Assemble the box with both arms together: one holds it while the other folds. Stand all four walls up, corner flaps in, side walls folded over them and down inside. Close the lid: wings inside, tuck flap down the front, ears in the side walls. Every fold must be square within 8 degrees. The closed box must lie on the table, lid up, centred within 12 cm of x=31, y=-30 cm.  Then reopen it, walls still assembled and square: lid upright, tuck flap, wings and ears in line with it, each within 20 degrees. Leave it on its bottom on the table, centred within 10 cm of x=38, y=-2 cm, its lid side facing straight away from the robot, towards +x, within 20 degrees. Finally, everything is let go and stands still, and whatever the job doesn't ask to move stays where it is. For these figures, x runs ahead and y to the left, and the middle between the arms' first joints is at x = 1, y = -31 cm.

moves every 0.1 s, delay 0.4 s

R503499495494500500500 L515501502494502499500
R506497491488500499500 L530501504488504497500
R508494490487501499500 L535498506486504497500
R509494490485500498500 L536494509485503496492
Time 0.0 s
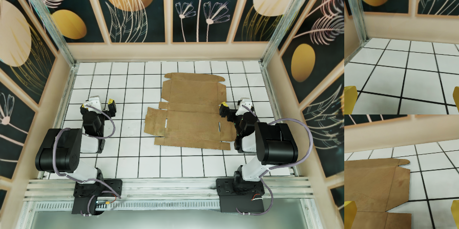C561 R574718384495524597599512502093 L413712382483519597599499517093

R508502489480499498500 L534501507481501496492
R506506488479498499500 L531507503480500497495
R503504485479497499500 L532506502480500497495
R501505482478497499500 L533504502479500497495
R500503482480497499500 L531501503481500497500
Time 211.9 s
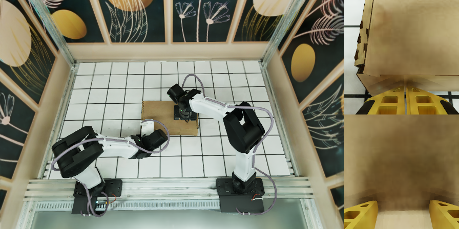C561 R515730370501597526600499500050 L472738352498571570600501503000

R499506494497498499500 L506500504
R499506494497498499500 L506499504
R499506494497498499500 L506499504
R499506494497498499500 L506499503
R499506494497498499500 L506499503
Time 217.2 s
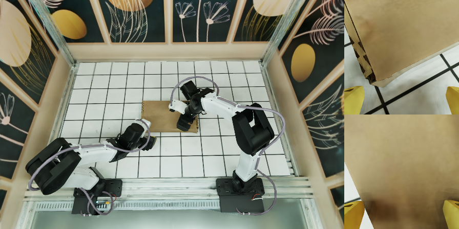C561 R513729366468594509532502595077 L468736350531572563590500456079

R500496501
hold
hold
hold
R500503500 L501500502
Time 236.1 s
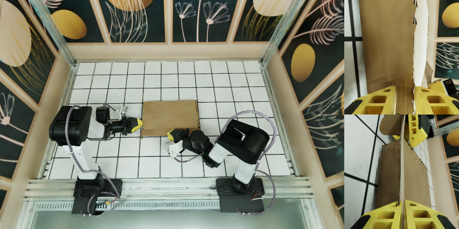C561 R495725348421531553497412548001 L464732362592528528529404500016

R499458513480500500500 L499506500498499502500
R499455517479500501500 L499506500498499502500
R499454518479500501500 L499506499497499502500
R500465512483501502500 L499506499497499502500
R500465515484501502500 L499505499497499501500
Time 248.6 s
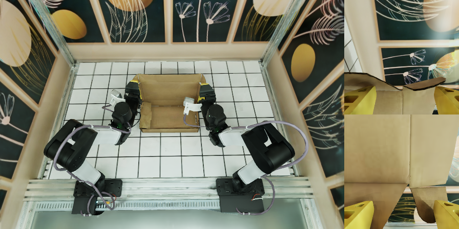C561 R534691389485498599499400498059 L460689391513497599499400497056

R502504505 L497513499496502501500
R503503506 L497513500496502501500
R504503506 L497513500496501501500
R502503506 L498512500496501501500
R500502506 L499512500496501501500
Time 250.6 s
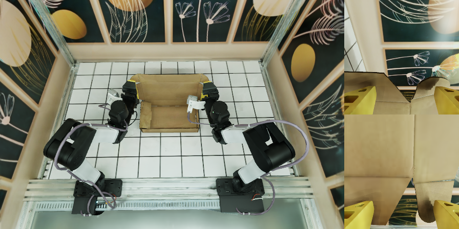C561 R536692392482500598499400500059 L457692393515500599500400500056

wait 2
L499500494
R501500501 L497500488498500500500
R501500502 L496499484
R501500502 L495491482499501499500
R500500502 L498489479499506504500
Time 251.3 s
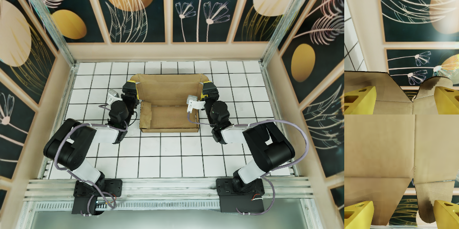C561 R536692392482500598499400500059 L457693392515501599500400501056

R500500502 L501493477496511510500
L503499476494514516500
L504505476493517521500
L503515478491518523500
L504522479490519524500
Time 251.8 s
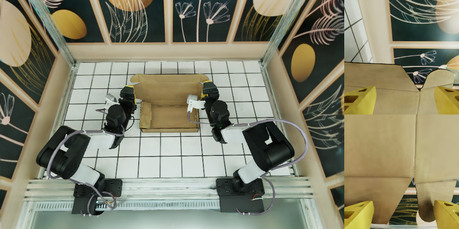C561 R537692393483500598499400500059 L455694384520507598505400506056

L506527482490520525500
L507528484490520524500
L507525488491520524500
L507519491493521523500
L507511497496521522500
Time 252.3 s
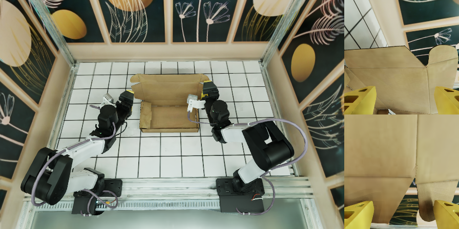C561 R537692393482500598499400500059 L455700377534526590531406515056

L508509501497521521500
L508513502496521521495
L507515502495521521495
L505513502495520520495
L504509503497518518500
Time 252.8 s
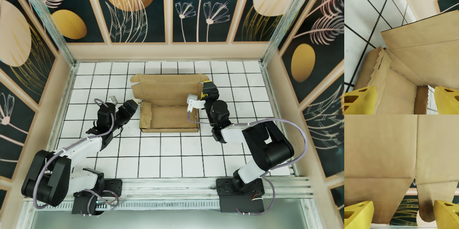C561 R537692393482500598499400500059 L457712373543549576558421518055

L503507502498516515500
L502502502500511511500
L502499503500510509500
L502497506501509508500
L503497508501509508500
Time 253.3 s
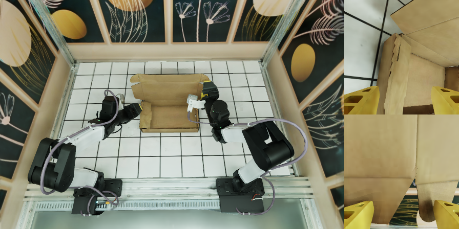C561 R537692393482500598499400500059 L458720373544564562576436512049

L503498507500509508500
L503499506500509508500
L503496506501507506500
L502494506502505504500
L502491506502504503500
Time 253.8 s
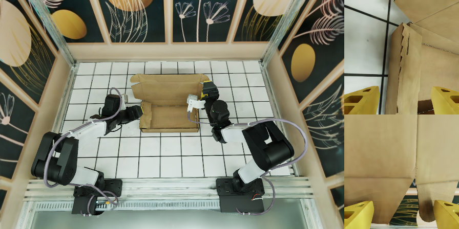C561 R537692393482500598499400500059 L458724372543572555583445507049

L502490508503503502500
L502489509503502501500
L502490508503502501500
L502491507503501501500
L501495504
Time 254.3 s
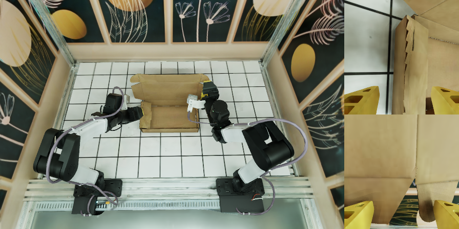C561 R537692393482500598499400500059 L458726372542575552586449505049

L500498502
hold
hold
hold
hold
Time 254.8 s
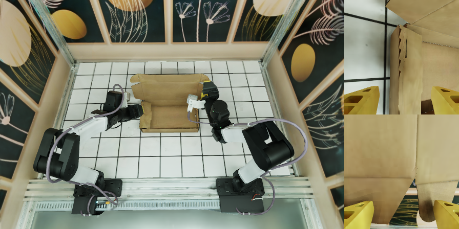C561 R537692393482500598499400500059 L458723374542574553586449502049

hold
R500499493 L506509501
R501499487 L512518503
R502500481 L517520503
R504500475 L518515504502499500500
R510498469496501500500 L514507504503498500500
R516496466492502500500 L511503503503498501500
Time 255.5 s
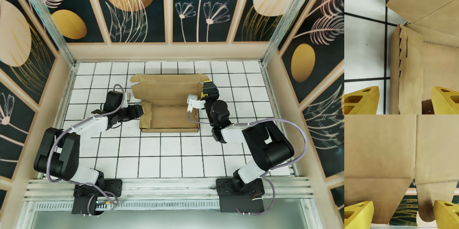C561 R537692393482500598499400500059 L460727373542575551587450502049

R525498466487503499500 L508502503502497502492
R528507467483503498500 L507501504502497504492
R528521469477502496500 L504500505502497506493
R527533473475502495500 L501500505502497508500
R518536478476500495500 L498501503501497507500
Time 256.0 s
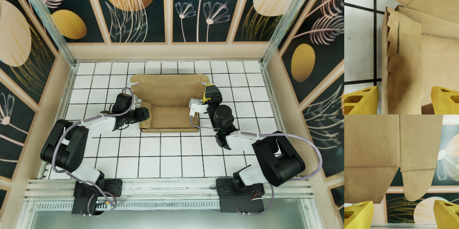C561 R539684383480498598502400498059 L465730373541577550588453500046

R508533485481499496500 L497506500500497512500
R502526490486498497500 L497509499499498517500
R500515494491498498500 L497510498499498522500
R500507495495499500500 L495511498499498524500
R500502496 L491514497499498524500
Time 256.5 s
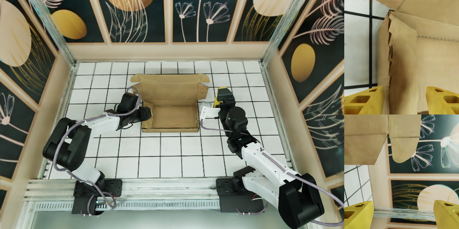C561 R549686375484516598500401516059 L467730375532579553593462500039

R500499496 L489516496499498524500
R500498497 L487516496499498521492
R499498498 L486514496500498518492
L487509498500498513500
L487506498500498509490
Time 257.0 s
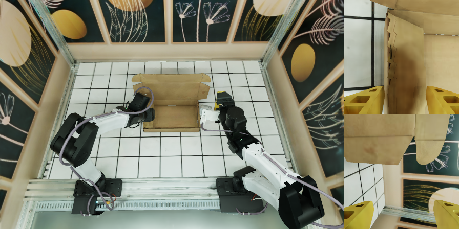C561 R549690374484521596499402521059 L468734375511584552599487500037

L488504498500498506490
L487504498500499504485
L486504497500499503490
L487504497499499503490
L488504496499498503495
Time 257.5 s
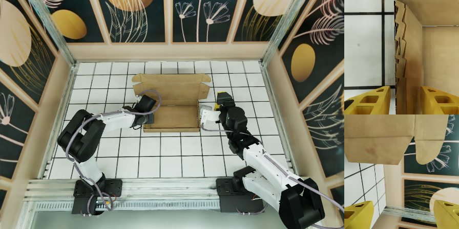C561 R549689373484522596499402522059 L466736375502585553600497500022

L490504496
L491504495
L490504495
L490504495
L491504495
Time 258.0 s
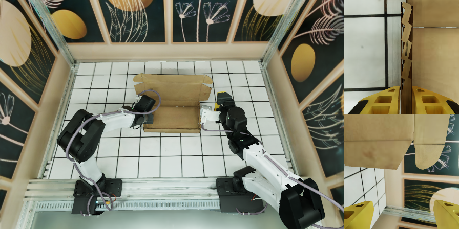C561 R549689373484522596499402522059 L465736375501585553600499499008

L491504495
L491504495
L491504495
L493504496
L495504496
L496504497
L497503497
L497503497
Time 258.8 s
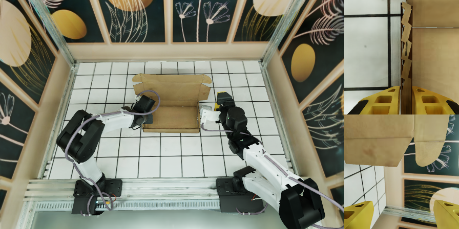C561 R549689373484522596499402522059 L464736375500584554600499500008

L497503497
L497503497
L497503497
L498503497
L498503498
L498503498
L498503498
L498503498
L498503498
L498503498
L499503498
L499503498
L499502498
L499503498
L499496499
L500489501
L499490501
L499490502
L499490503
L497490504
L495490505502502498500
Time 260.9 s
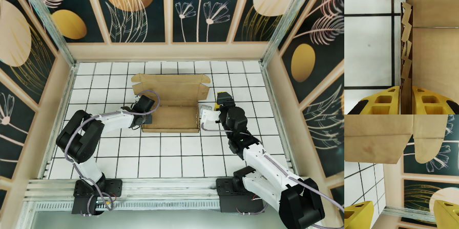C561 R549689373483521596499402522059 L463736375498585552600501501008

L494490505503503498500
L492490505503504497500
L492490506504504497500
L491489508504505497500
L491489509505505497500
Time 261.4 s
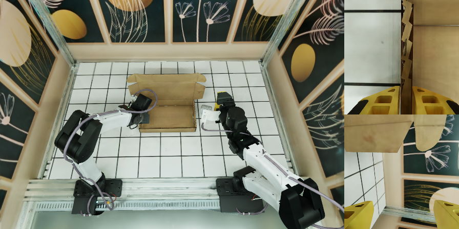C561 R549689373483521596499402522059 L457736374495587550600503505008

L489489510505505496500
L488489511505505496500
L486489512506506496500
L485489513506506497500
L484489513507506497500
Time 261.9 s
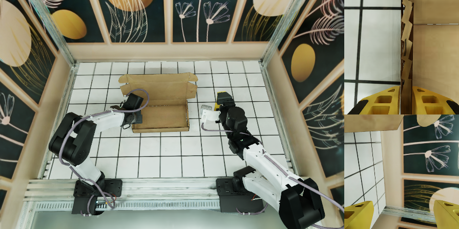C561 R549689373483521596499402522059 L448736374494587548600503506008

L483488514507506498500
L481488515507506498500
L480488515507506498500
L479488516507506498500
L479488516508507498500
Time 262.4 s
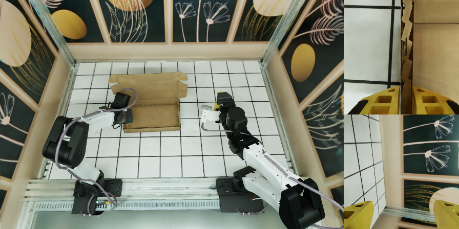C561 R549689373483521596499402522059 L436737374495588547600502507008

L479488516508507499500
L478487517508507499500
L478487517508507500500
L477487518509506500500
L478487518509506501500
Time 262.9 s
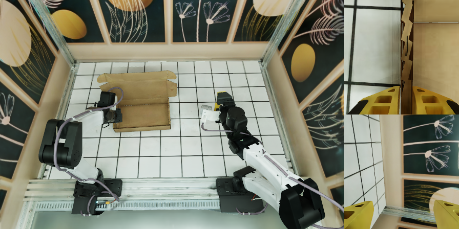C561 R549689373483521596499402522059 L425737374496589546600500508008

L478487519509506501500
L479487520509507501500
L479486522509507501500
L479486523509507501500
L479486524509506502500
